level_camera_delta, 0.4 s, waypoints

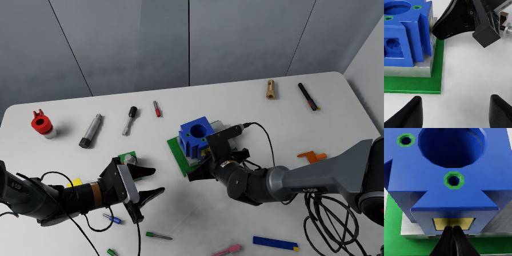R 45 641 335, -28 70 66, 92 -1 40, 0. L -91 606 250, 82 42 40, 45 -2 -89, 52. Camera 710, 0 83 55, 100 0 0

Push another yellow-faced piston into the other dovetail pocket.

R509501483497498500500 L500500500500500500499
